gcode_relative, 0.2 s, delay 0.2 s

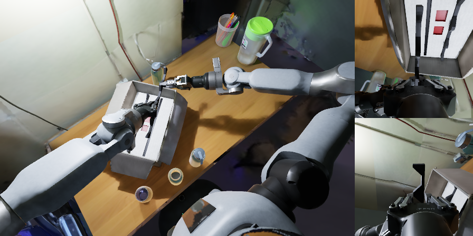R 521 -219 299, 65 73 -20, 7 -32 -94, 28. L 482 -147 280, 35 -67 -66, 82 56 -12, 10. Camera 147 11 963, 30 -25 -92, -63 -77 0

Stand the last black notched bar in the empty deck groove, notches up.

T1 G91 G1 X-0.2 Y-0.3 Z0.2 A0.0 B0.0 C0.0 S91.5
T2 G91 G1 X-0.3 Y-0.4 Z0.3 A0.0 B0.0 C0.0 S0.0
